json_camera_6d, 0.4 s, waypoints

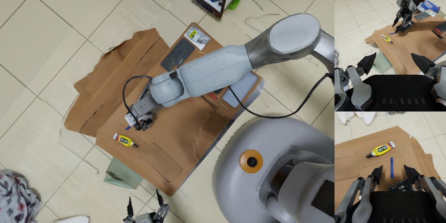R -141 48 926, -47 39 79, -58 -81 5, 58. L -83 280 788, -23 -65 72, 95 -32 2, 92. Camera 966, 0 -6 -100
{"right": {"position": [-0.141, 0.048, 0.926], "rotation": [-0.662, 0.439, -0.608, -0.583, -0.811, 0.049], "gripper": 0.058}, "left": {"position": [-0.083, 0.280, 0.788], "rotation": [-0.222, -0.690, -0.689, 0.947, -0.321, 0.016], "gripper": 0.092}}

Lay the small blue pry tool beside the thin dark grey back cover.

{"right": {"position": [-0.140, 0.051, 0.954], "rotation": [-0.667, 0.442, -0.600, -0.582, -0.812, 0.050], "gripper": 0.019}, "left": {"position": [-0.083, 0.280, 0.788], "rotation": [-0.221, -0.690, -0.689, 0.947, -0.321, 0.018], "gripper": 0.092}}
